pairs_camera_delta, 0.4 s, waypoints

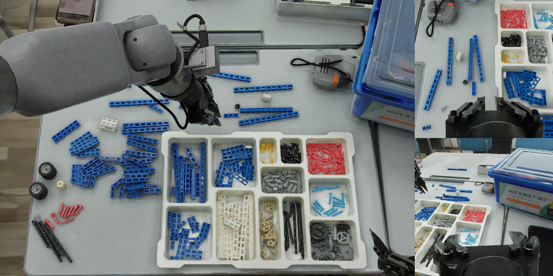R 318 147 868, -23 -52 82, 96 -23 12, 88. L 21 -36 1027, 40 33 85, 3 93 -38, 17. Camera 997, 0 -38 -93

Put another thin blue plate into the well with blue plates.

L: position x=+7 y=-27 z=+25 rotation rx=+0.4 ry=-0.1 rz=-0.6 grip=+1
